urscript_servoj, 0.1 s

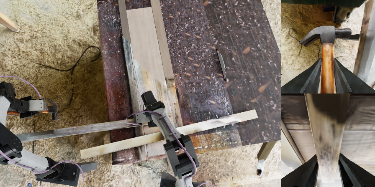R joints 29 118 79 -51 0 -77, 322 -129 29, -1 -1 -100, 96 29 -1, 42. L joints 37 109 75 -62 13 111, 280 469 75, 6 -25 -97, -96 -29 1, 28. Camera 137 -98 1137, 28 5 -96, 14 -99 -1
servoj([0.5122, 2.0681, 1.3729, -0.8882, 0.0075, -1.3472]) # right
rq_move(136) # right
servoj([0.6373, 1.9047, 1.3107, -1.0772, 0.2354, 1.9291]) # left
rq_move(177) # left

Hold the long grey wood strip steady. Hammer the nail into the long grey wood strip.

servoj([0.5106, 2.0663, 1.3719, -0.8816, 0.0031, -1.3430]) # right
rq_move(62) # right
servoj([0.6373, 1.9047, 1.3107, -1.0772, 0.2376, 1.9290]) # left
rq_move(255) # left
